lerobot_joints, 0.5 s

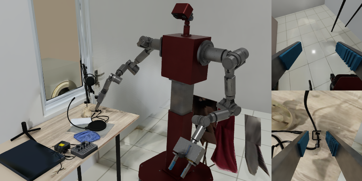R joints 110 -47 46 83 21 -68 -99, 333 -594 43, 29 -31 -91, -72 -70 1, 38. L joints -76 -88 106 -100 20 43 -22, 449 378 51, 72 2 -70, -2 -100 -4, 74. Torso joints 222. Base. Camera 1250 1016 855, -60 -72 -34, -77 64 0
{"right_j1.pos": 109.8, "right_j2.pos": -47.0, "right_j3.pos": 45.8, "right_j4.pos": 82.7, "right_j5.pos": 20.9, "right_j6.pos": -67.5, "right_j7.pos": -99.3, "right_grip.pos": 51, "left_j1.pos": -76.2, "left_j2.pos": -88.3, "left_j3.pos": 105.8, "left_j4.pos": -100.3, "left_j5.pos": 20.0, "left_j6.pos": 43.4, "left_j7.pos": -22.1, "left_grip.pos": 100, "t1.pos": 222.0, "forward.pos": 0.0, "left.pos": 0.0, "turn_left.pos": 0.0}

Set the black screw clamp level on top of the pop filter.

{"right_j1.pos": 109.8, "right_j2.pos": -48.6, "right_j3.pos": 44.6, "right_j4.pos": 78.0, "right_j5.pos": 20.1, "right_j6.pos": -63.7, "right_j7.pos": -99.5, "right_grip.pos": 49, "left_j1.pos": -76.2, "left_j2.pos": -88.3, "left_j3.pos": 105.8, "left_j4.pos": -100.3, "left_j5.pos": 20.0, "left_j6.pos": 43.4, "left_j7.pos": -22.1, "left_grip.pos": 100, "t1.pos": 222.0, "forward.pos": 0.0, "left.pos": 0.0, "turn_left.pos": 0.0}
